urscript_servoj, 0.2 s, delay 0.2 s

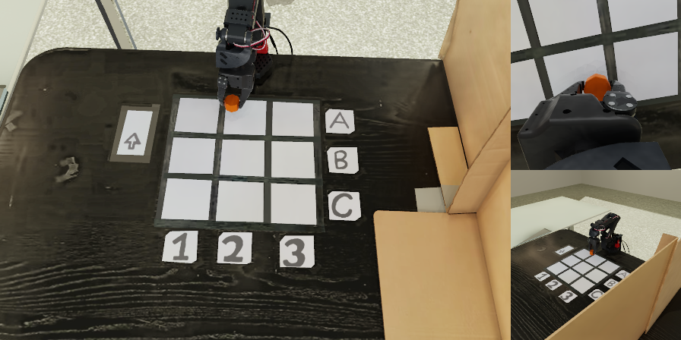R joints 4 -46 61 65 -89, 127 -14 49, 17 0 -99, -11 -99 -2, 29. Camera 744 71 795, -53 -3 -85, -10 99 3
servoj([0.0700, -0.7971, 1.0630, 1.1309, -1.5606])
rq_move(190)

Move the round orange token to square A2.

servoj([-0.0849, -0.7621, 1.1767, 0.9835, -1.5644])
rq_move(217)
